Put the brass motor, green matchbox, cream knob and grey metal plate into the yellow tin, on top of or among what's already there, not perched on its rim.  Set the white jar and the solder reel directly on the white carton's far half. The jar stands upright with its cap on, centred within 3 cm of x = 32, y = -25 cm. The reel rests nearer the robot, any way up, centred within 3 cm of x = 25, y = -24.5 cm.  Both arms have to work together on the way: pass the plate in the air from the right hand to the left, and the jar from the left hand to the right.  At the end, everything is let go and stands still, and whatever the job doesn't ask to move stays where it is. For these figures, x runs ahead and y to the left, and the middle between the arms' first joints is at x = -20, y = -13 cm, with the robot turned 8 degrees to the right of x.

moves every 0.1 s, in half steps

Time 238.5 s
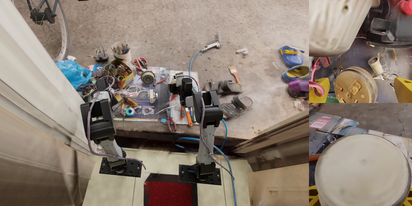C561 R539727415472546584595502531050 L434729368479594528578498563072

R502510494 L493518488492500502500
R502512494 L493520488492500502500
R502512494 L493518488492500502500
R502512494 L492512490494500502500
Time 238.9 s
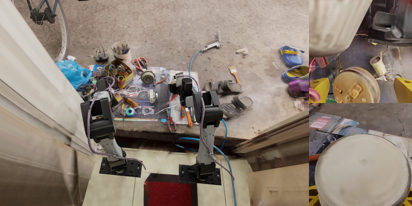C561 R539727415472546584595502531050 L434731368480594526578499563072

R504514494 L492508492
R504518492496500498490 L492506492
R504522492 L492506492
R504526492 L492506492
R504530490494500498490 L492506492
R504534490492500498490 L492506492
R503538488492500498490 L492506492
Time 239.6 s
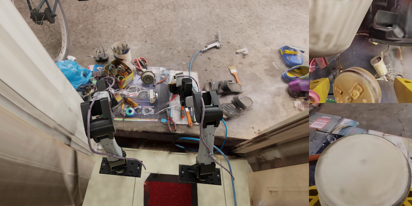C561 R539728415472546584595502531050 L434731367480595526578500563072

R503540488492500498490 L494504494
R503544488490500498490 L494504494
R503548486490500498490 L498502496
R500500500500500500490 L500500500500500500500
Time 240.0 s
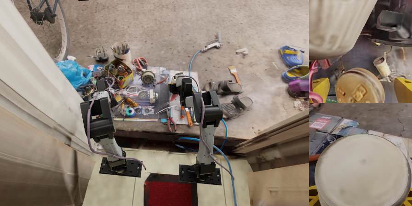C561 R539728415472546584595502531050 L434731367479595525578500563072

hold
hold
hold
R500502500500500500522 L500500500500500500460
R500502500500500500522 L500500500500500500460
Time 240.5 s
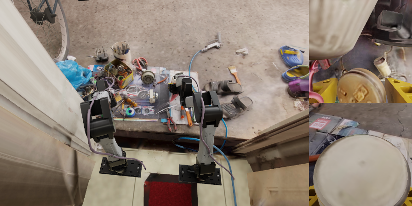C561 R539728415472545584595502531060 L434731367479595525578501563050

R500502500500500500519 L500500500500500500460
L500500500500500500460
L500500500500500500460
L500500500500500500460
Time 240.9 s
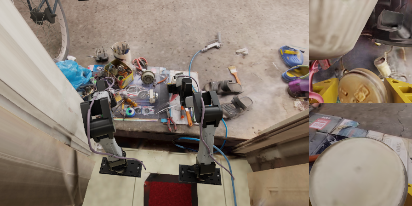C561 R539728415472545584595502531070 L434731367479595525578501563049

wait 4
R509490474 L498470506506500502490
R516478449 L497442512512500503490
R521468431494496494500 L499414524514502503490
R523444437496490490500 L500390542518502503490
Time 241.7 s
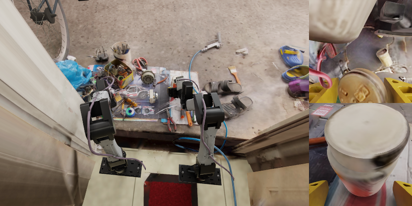C561 R539729407472551582595502531070 L434728366480595523578502563049

R520434451500488490500 L501384554522504503490
R518446459497484486500 L511394570522506501490
R518466459491480482500 L524406577518508499490
R514472459489476478500 L532414587518508497490
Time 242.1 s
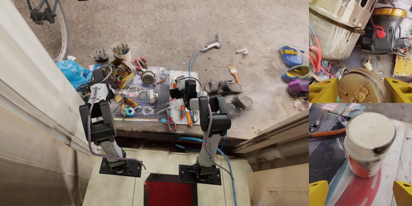C561 R541724400471559575593499537070 L434714374479594528579499561049

R511466475497480484500 L529442569514506497490
R507452484501480486492 L533460567510504496490
R507446484499478484492 L539466572508504494490
R509440484499476482500 L544458592512504493490
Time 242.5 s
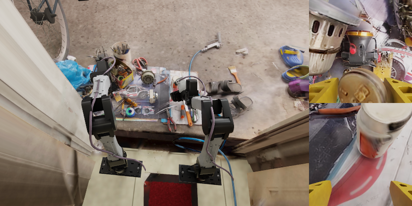C561 R542725395470569566589496546063 L438710384481593530582498558049

R508436496505480488500 L535462572512502493490
R506438496505480488495 L535464570512500493490
R507444488501478484495 L540468576510502494490
R507444482497476482500 L548466592512504493490
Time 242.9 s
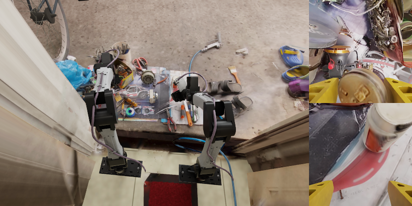C561 R542722391470576557584493554059 L442707395482593532583496556049

R506444492505480488500 L541472570512502493490
R506442494505480488495 L541472568512502493490
R505446486499478486495 L541470574512502493490
R503444482497476482500 L548468590516502493490
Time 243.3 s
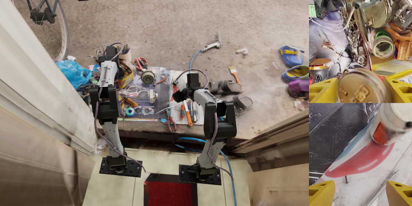C561 R542719387471583548578491562055 L447705406484592535584494554049

R504444494505480488500 L543474568512502493490
R504444494505480486495 L543484566510502494490
R505448484499480482495 L543494572510500494490
R503448480497478480500 L548500584510500496490
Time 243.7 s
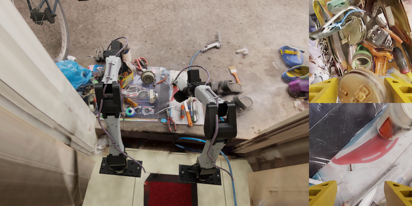C561 R543716384473588540572491569051 L452706416485592537585492552049

R499448474495472476495 L543526558506500496490
R494448466491466472495 L530544537508498496490
R492462464491464470493 L517526519508496496490
R492478466491462468495 L512512503
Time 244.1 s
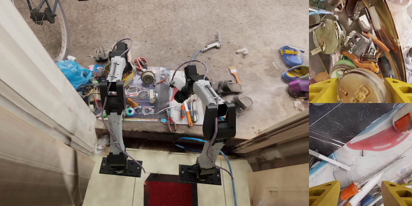C561 R542711377480594526559490580043 L456712422487591539585491551049

R497506468485462469500 L512500503
R501526474480462467500 L512496505
R505544482478464467500 L512496505
R507546486479466469500 L510496506
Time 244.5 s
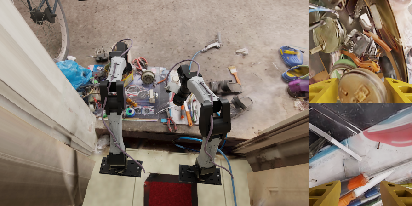C561 R541715373491599511543494590042 L456713422487591539585491552049

R508530492485472477500 L510496506
R508522496493482486500 L512496505
R506518496500488492500 L512496505
R506520492498492496500 L512496505
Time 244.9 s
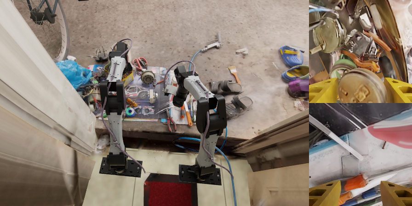C561 R541718373497600508536493593042 L456713422487591539585491552049

R503526488496494496500 L510496506
R505532480494494496500 L510496506
R505536480494494496500 L512496505
R503536478492494498500 L512496505
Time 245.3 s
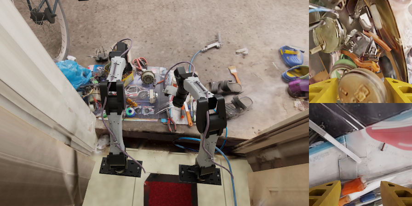C561 R541721373498600509536492593042 L456713422487591539585491552049

R503530480492494498500 L512496505
R503524480492494498500 L510496506
R503520480494494498500 L510496506
R503520482494494498500 L512496505
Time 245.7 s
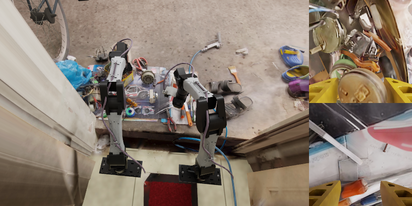C561 R542722373498600509535493593042 L456713422487591539585491552049

R503518482494496498500 L512496505
R501514482494496498500 L512496505
R501514482494496498500 L510496506
R503514482494496498500 L510496506
R503514484494496498500 L512496505
R503514482494496498500 L512496505
R503514484494496498500 L512496505
R503516482494496498500 L512496505
R503514484494496498500 L512496505
R503514482494496498500 L510496506
R503514484494496498500 L510496506
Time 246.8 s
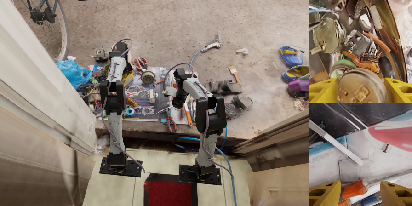C561 R541722373498600509535493593042 L456713422487591539585490552049

R503514484494496498500 L508496504
R503514484494496498500 L508496504
R503514484494496498500 L508496504
R503514482494496498500 L506496502
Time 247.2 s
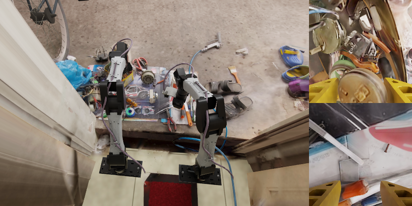C561 R542723372498600508535493593042 L456713422487591539584490553049

R503514484494496498500 L504498502
R502508490 L504498500
R502506492 L504496500
R502506492 L504496500
R502506492 L504496502
R502506492 L504494502
R502506492 L504494502
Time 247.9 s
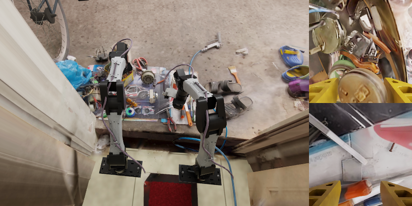C561 R542724371498600507534494594042 L456713422487591539584489553049

R500504494 L504494502
R500504496 L504496502
L504496502
L504496502
R502508496498500500508 L504498502
R504514496496502500508 L504502500500502500490
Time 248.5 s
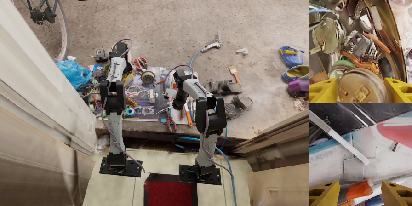C561 R542724371499600506534495594047 L456713422487591539584489553049

R504514496496504500505 L504504500
R502514498496502500500 L504506500
R502514498496502500500 L504508500498502500490
R502516498 L504510500
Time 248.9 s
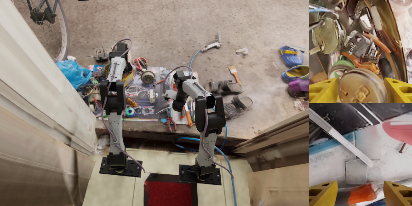C561 R542727370499600503534497594049 L456713422487591539584489553049

R502518498496502500500 L504512500
R502518498494502500500 L504516498496502500490
R502518498 L504518498
R502516498496502500500 L504520498
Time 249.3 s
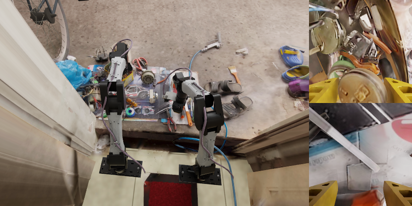C561 R542730369500600500534500594049 L456714422487591539584489553049

R502512500496502500500 L504520498494502500490
R502516498 L504522498
R502510500 L504522498
R502504502 L504518498496502500490
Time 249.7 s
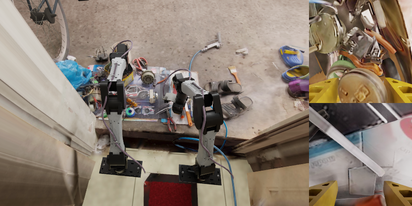C561 R543732368501600498534502594049 L456716422487592538584490553049

L504520498494502500490
L504524498494502500490
L504526498494502500490
L504522498
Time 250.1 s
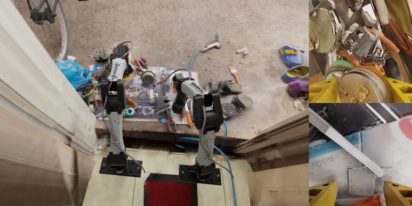C561 R542732368500600498534502594049 L456718422487592536584491553049

L502522498494500500490
L502526496494500500490
R500500500 L500500500500500500490
L500500500
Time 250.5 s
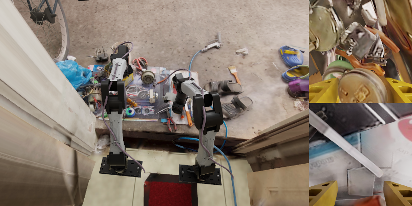C561 R542732368500600498534502594049 L456719422487592536584491553049

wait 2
R502504498498500500500
R502510498
R502514496496500498500
R502516494
R500500500500500500500
hold
R500498500
R500496498
R500494498
R500494498
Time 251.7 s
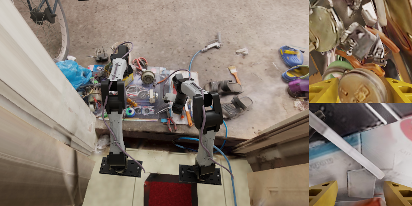C561 R542733368501600498534502594049 L456719422487592536584491553049

R500494500500500500460
R502494500500500500460
R502494500500500500471
R500494498500500500472
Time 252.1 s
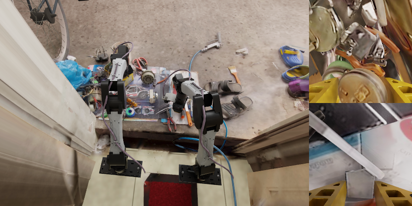C561 R542733368501600498534502594029 L456719422487592536584491553049

R500496498500500500472
R500494498500500500472
R500494498
R500494500
R502494500
R500494500
R500494500
R500494500
R502494500
R502494500
R500494500
R500494500
R500494500
R500494500
R500494500
R500494502
R500496502
R500496502
R498496502
R498494502
R500496502
R500496502
R500496502
R500496502
R500496502
R498496502
R498496502
R498496502 L500500500500500500514
R500496502 L500500500500500500511
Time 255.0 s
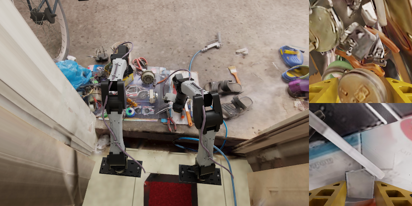C561 R542733368501600498534502594029 L456719422487592536584491553050

R500496502 L500500500500500500509
R500496502 L498500500500500500508
R500496502 L498500500500500500508
R500496502 L500500500500500500508
R494492498 L502472498502500500508
R488488495504500500490 L502442498506500500508
R482482491 L502418494508502492508
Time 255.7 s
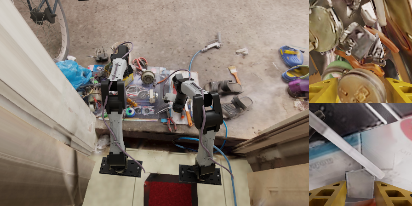C561 R542733368501600498534502594029 L456719422487592536584491553050

R477476487506500502490 L506392492511504483508
R475466489508500502490 L511374481515506469508
R480458493508502504490 L517354481522508457508
R484466497508502502490 L516356491526504463512
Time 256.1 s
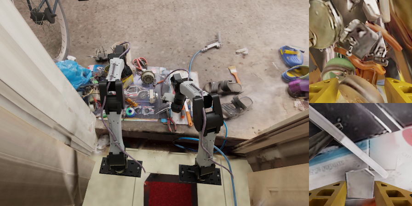C561 R540730367500600500533500594029 L457719417497595530586487550051

R490476498 L518358501529500469512
R488468497 L526354491530500463511
R488468497 L526356493530498467511
R488470503506500502490 L526356499531498469511
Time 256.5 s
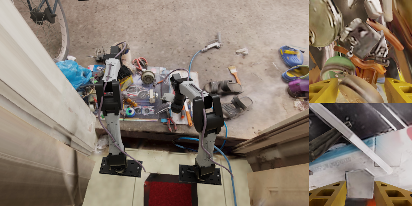C561 R539729365500600499534501594029 L457717413505596529585480549051

R488472511508500504490 L527360511529496475511
R484456511510500504490 L530352497530498463511
R484456511510500504490 L530350501532498462515
R485458515512500503490 L532352503532498466515
